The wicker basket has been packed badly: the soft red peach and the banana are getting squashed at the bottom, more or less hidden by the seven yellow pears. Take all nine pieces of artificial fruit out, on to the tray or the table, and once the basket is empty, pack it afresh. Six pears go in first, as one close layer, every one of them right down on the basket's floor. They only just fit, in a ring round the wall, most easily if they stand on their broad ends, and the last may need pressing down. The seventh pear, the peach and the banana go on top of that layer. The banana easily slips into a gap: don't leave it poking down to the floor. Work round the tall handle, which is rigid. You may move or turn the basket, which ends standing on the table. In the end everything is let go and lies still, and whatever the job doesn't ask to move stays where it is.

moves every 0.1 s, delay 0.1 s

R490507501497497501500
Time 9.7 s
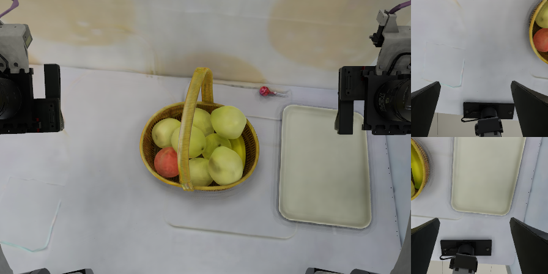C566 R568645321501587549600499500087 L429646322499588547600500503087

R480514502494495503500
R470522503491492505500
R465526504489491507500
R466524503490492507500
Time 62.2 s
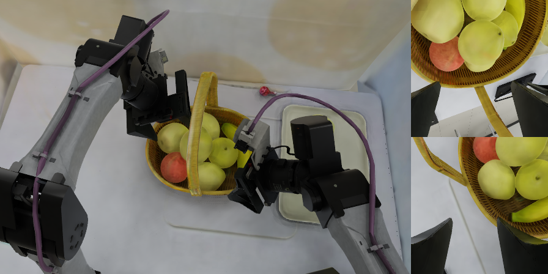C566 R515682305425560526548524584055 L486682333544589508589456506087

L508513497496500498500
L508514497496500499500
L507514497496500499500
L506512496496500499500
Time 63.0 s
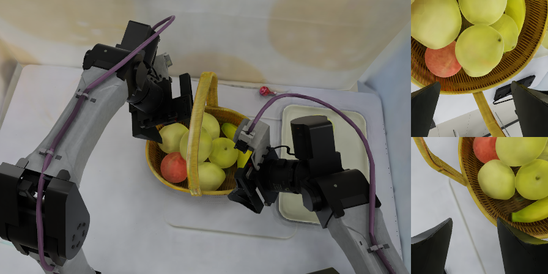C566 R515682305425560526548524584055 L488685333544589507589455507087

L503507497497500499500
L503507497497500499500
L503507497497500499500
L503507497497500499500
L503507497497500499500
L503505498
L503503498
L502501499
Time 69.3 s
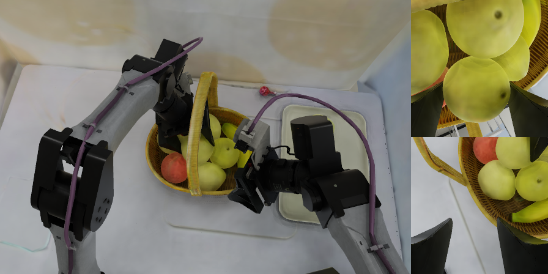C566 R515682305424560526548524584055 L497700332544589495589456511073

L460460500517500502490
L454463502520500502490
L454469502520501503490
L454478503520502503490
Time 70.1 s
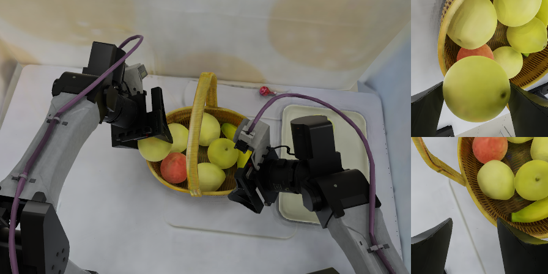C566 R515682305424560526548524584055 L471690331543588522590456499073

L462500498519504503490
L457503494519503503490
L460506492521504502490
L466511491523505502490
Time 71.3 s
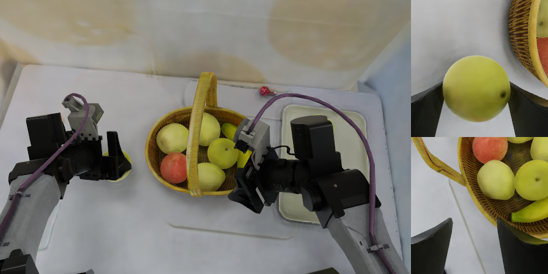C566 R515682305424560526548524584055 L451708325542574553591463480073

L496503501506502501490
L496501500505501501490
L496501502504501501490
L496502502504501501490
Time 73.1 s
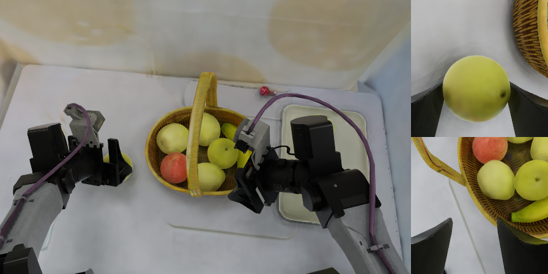C566 R515682305424560526548524584055 L450712325544570556590464475073

L496501500
L496502499
L496502500
L496502500
L496502499
L496502499
L496501499
L496502499
L496502500
L496502499
L496502499
L496502500
L496502500
R500501503499503499500 L496502499499499502515
R500503506498507497500 L496502500499499502515
R501506512495513495500 L493494495499499502512
R501509514493518492500 L490484490
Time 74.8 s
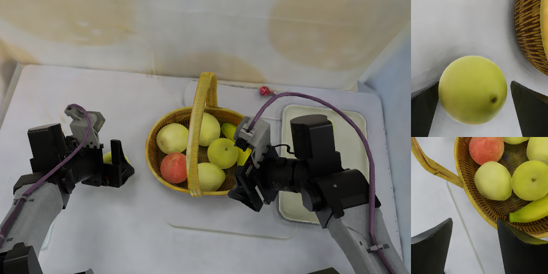C566 R515682306427561529552523582055 L450713324544572554590464476087

R503510517491521491500 L488467490504500502500
R504508519491523490500 L488452496509502502500
R504504517494519492500 L492453504511503502500
R504503516495518493514 L496448512513505502500
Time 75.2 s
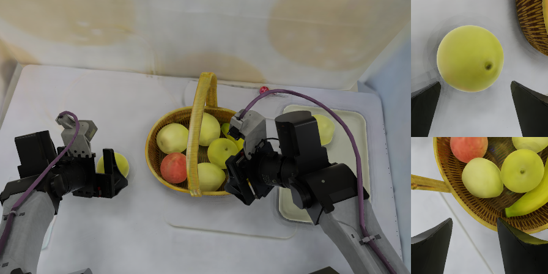C566 R515685311440571536569524568058 L447706317543574552590464477087

R504503515496518493514 L500445511512506502500
R503502515496517493508 L501441513513506502500
R503502515496518493511 L504438517516507502500
R504502515495518493511 L507439517516508503500
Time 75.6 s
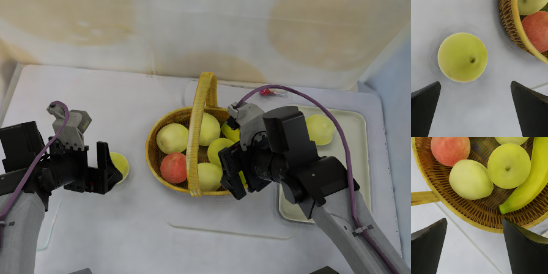C566 R515686314449576541579523557073 L447694318544571554590466471087

R504503514495518493506 L510441516515509503500
R504504513495518492508 L511441515515510502500
R504504513495518492508 L512440515516510502500
R504504512496517493505 L511446513515509502500
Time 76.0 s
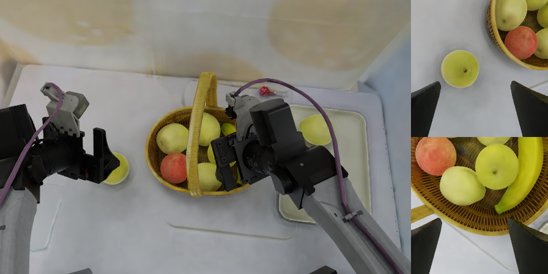C566 R516688317462582543589520541086 L449679323547566559588473460087

R503504512496515494500 L510450511513508501500
R502504510497513494500 L508454508511506501500
R502504509498511495500 L507458508510506501500
R501507509498509495500 L507464507508505500500
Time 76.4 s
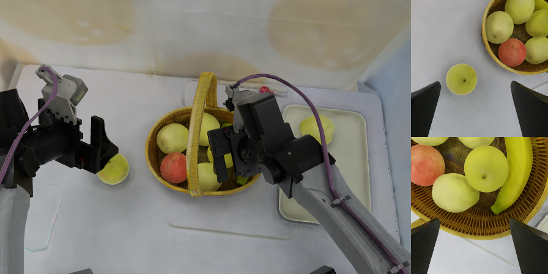C566 R516689320470585544594517530086 L450669325549562562586478454087

R500508510499508496500 L507470506507504500500
R499510510499506497500 L506473505506503500500
R499506508500504498500 L506476503505503500500
R499505506500503498500 L505479502505503499500
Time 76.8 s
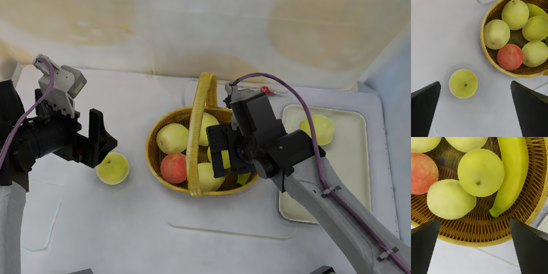C566 R516692321473586543595516526086 L450666327549561562586480452087

R499506506501502498500 L505482501504502499500
R498508507 L505483501504502499500
R498510506 L505483501504502500500
R500512504499501497500 L505483501504502500500
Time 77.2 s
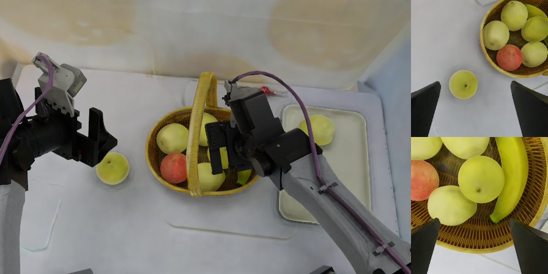C566 R515692324473585545595517525086 L450666327550561562585479452087

R501511501498501497500 L504483501504502500500
R501509500499501497500 L504483502504502499500
R501507500499501497500 L504483502504501499500
R502507499499501497500 L504483502504501499500
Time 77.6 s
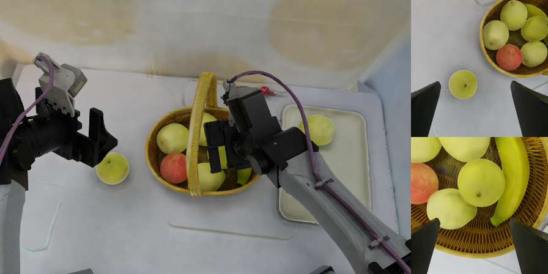C566 R514693324474585545595516525086 L450666327550561562585479452087

R502507499499501497500 L504483501504501500500
R502507499499501497500 L504483501504501500500
R502507499499501497500 L504483501504501500500
R502507499499501497500 L504483502504501500500
R501506499 L503483502504501500500
R501504499 L502486501504501499500
R501503499 L502488500503501499500
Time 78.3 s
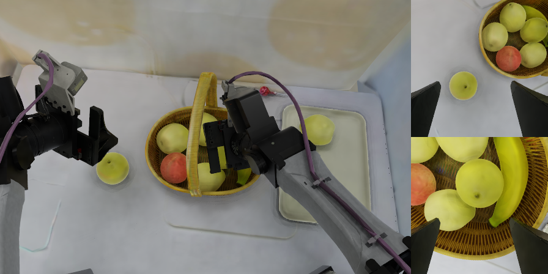C566 R514694324475586545596515525086 L451664327550560562585480451087

R501502499 L503489500
R501502499 L503489500
R501502498 L503489500
R501502498 L503489500
R501502498 L502489500
R501502498 L502489500
R501502498 L503489500
R501502498 L503489500
R500502498 L502489500
R500502498 L502489500
R501502499 L503489500
R501502499 L503489500
R501502499 L502489500
R501502499 L502489500
R499510504498499500500 L503489500
R497518508496497500500 L503489500
R496526512495496500500 L502489500
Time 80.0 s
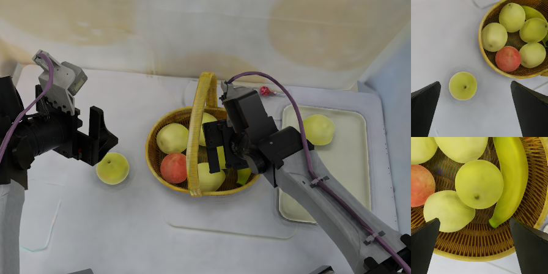C566 R514698326476587543596514525086 L451664327550560562585480451087

R494525512495495501500 L502489500
R496517511497496501500 L503489500
R497513510499497502500 L503489500
R497514509499497501500 L502489500
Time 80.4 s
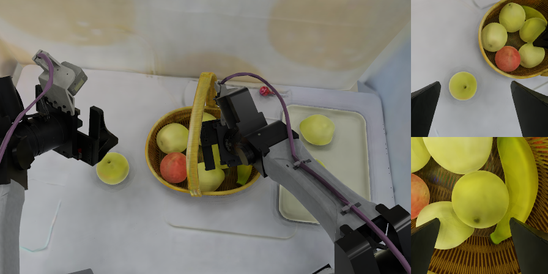C566 R511704329474587541595516526086 L451664327550560562585480451087

R499516507498497500500 L502489500
R500515504498497499500 L502489500
R501513502498498499500 L503489500
R501511502 L503489500
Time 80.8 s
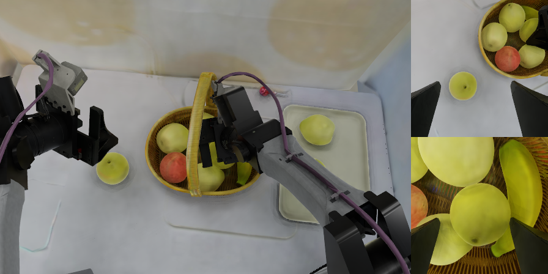C566 R510707331474588541595516526086 L451664327550560562585480451087

R501511502 L503489500
R500513503 L502489500
R500514502498498499500 L502489500
R501513500498498499500 L502490500
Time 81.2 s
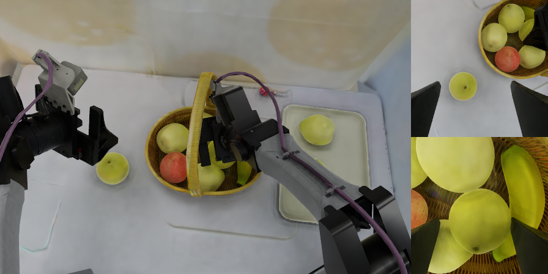C566 R509708332473587541595517526086 L451664327551560562584480450087

R503511499498498499500 L502491500
R504510499497498499468 L502491500
R504510498497498498468 L502491500
R502508497497498499482 L502492499
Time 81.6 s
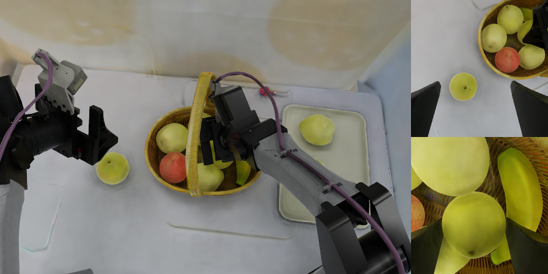C566 R510710333475588541595515526069 L451664327551559562584480450087

R502506498498498500486 L501492499
R502506498498498500487 L501492499
R502506498498498500487 L502492499
R502506497 L502492500
R502506497 L502492500
R502506497 L502492500
R502506497 L501492500
R502506497 L501492500
R502506497 L501492500
R502506497 L502492500
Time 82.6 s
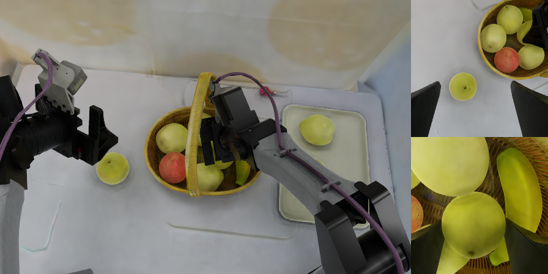C566 R510710333474588541595515527068 L451664327551559562584480450087

R502505498 L502492500
R502505498 L502492500
R502505498 L501492500
R502504498 L501492500
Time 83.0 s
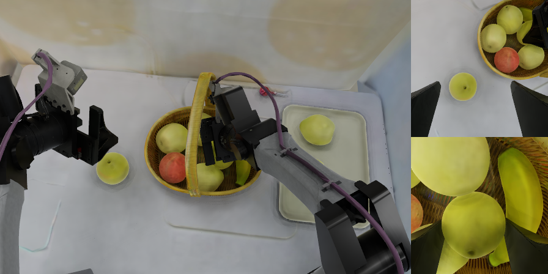C566 R510710333473587540595516528068 L451664327551559562584480450087

R502504498 L501492500
R502504498 L502492500
R501504498 L502492500
R502504498 L502492500
R502504498 L501492500
R502504498 L501492500
R502504498 L502492500
R502504498 L502492500
R502504498 L501492500
R502504498 L501492500
R502504498 L501492500
R502504498 L502492500
R502504498 L502492500
R502504498 L502492500
R504496498499501501490 L501492500
R507488498500502502490 L501492500
R509479497501503504490 L501493499
R512470496502504504490 L502494499
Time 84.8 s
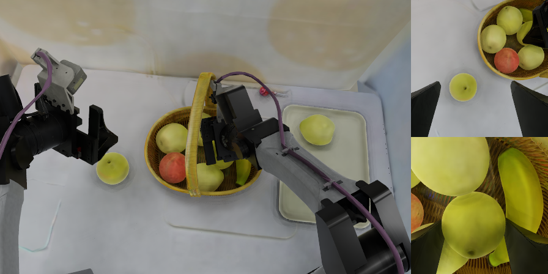C566 R512709332472588538594519527068 L451663327551559563584480450087

R513458494504504504490 L502494499
R512448495506504505490 L501494499
R513437488508504503490 L501494499
R514430483509503501490 L501494499
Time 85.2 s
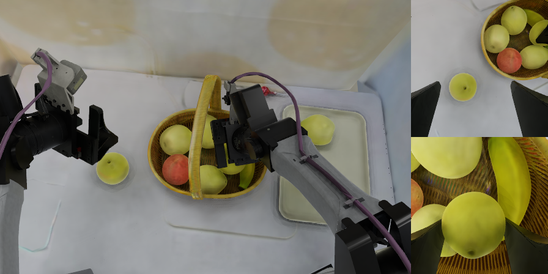C566 R519700323474590534596519522068 L451663327551559562584480450087

R513433482510502498490 L501494499
R513440486512502497490 L501494499
R514450485512502494490 L501494499
R514463480510501493490 L501494500
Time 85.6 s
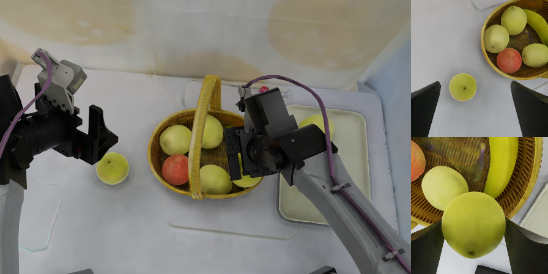C566 R524690314478592534597515522068 L451663327551559563584480450087

R514471477510500492490 L501496500
R515478477509500493490 L501497499
R514493474507500493490 L501498499
R512506472505499492490 L500498499
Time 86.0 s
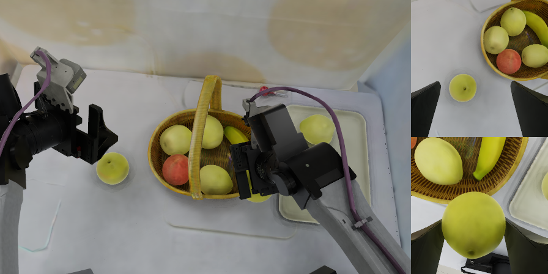C566 R528687303485592536596506526068 L451662327551559563584480450087

R510510474504499493490 L500498499
R504515479505501495490 L500498499
R499520484506502497490 L500498499
R496519489506502498490 L501498499
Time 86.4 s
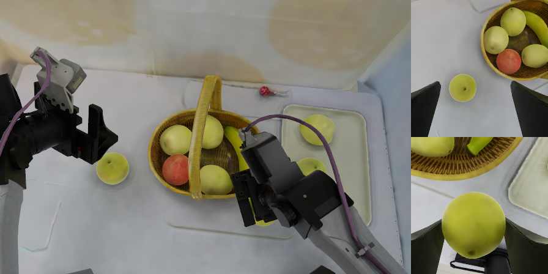C566 R529695295489594534595500531068 L451662327551558563584480449087

R496517495507504499490
R495514501507504501490
R496512503507504501490
R497505504507504501490
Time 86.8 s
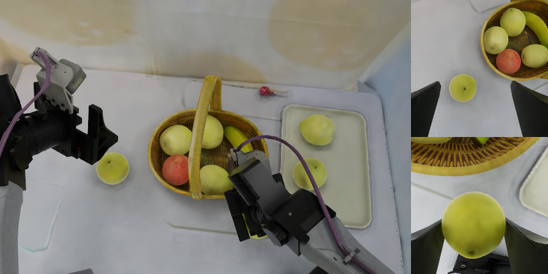C566 R528705291491594534595498531068 L451662327551558563584481449087

R497503505506503501490
R497502507506503501490
R497502506506503501490
R497501506506503501490
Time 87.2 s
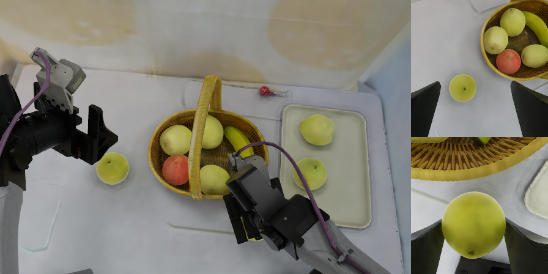C566 R528709291491593535595498531068 L451662327551558563584481449087

R497500506506503501490
R497499507505503501490
R498500507505503501490
R497499507505503501490
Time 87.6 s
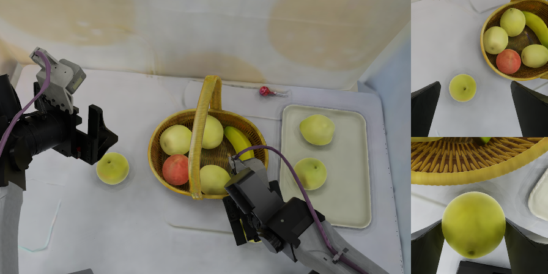C566 R528712291491593535595497530068 L451662327551558563584481449087

R498496507505502501490
R498494507505503501490
R498494507505503501490
R498494507505502501490
